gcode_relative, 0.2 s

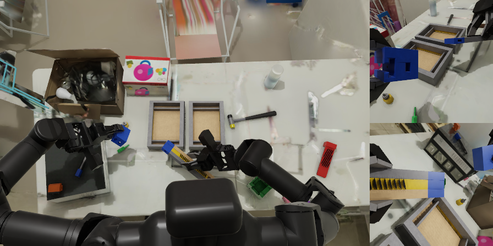R 288 23 120, 9 79 -60, 78 -44 -45, 50. L 395 295 211, 32 -61 -72, -26 68 -69, 42. Camera 36 23 1308, 33 0 -94, -3 -100 -1

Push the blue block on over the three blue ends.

T1 G91 G1 X1.6 Y-17.5 Z10.1 A4.2 B4.9 C-5.4 S8.9
T2 G91 G1 X3.6 Y-26.5 Z-0.4 A-4.9 B5.3 C3.9 S0.0
